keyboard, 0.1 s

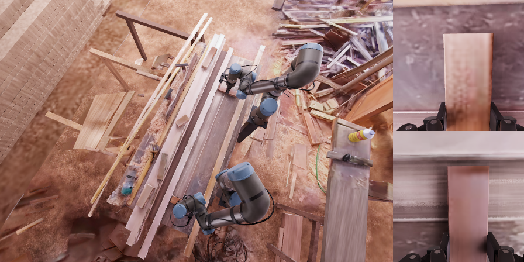R 275 1374 751, 0 100 0, 38 1 92, 45. L -99 1378 -162, 0 100 0, -38 0 -92, 49. Camera 1412, 0 96 27, 100 0 0

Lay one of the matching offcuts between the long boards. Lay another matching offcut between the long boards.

R> r1 x34 L> r1 x35
